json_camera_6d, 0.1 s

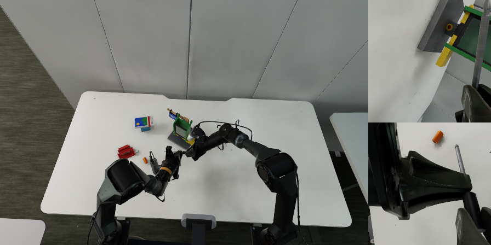R 22 138 990, -70 44 57, 35 -48 80, 15. L -24 144 1001, 38 -46 81, -18 -89 -42, 5. Camera 1042, 3 -53 -85
{"right": {"position": [0.022, 0.138, 0.990], "rotation": [-0.626, -0.759, -0.179, 0.351, -0.479, 0.805], "gripper": 0.015}, "left": {"position": [-0.024, 0.144, 1.001], "rotation": [-0.909, -0.012, 0.417, -0.180, -0.890, -0.419], "gripper": 0.005}}

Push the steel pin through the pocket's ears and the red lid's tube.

{"right": {"position": [0.022, 0.136, 0.990], "rotation": [-0.627, -0.758, -0.179, 0.354, -0.482, 0.801], "gripper": 0.000}, "left": {"position": [-0.023, 0.145, 1.002], "rotation": [-0.909, -0.012, 0.417, -0.180, -0.891, -0.417], "gripper": 0.000}}
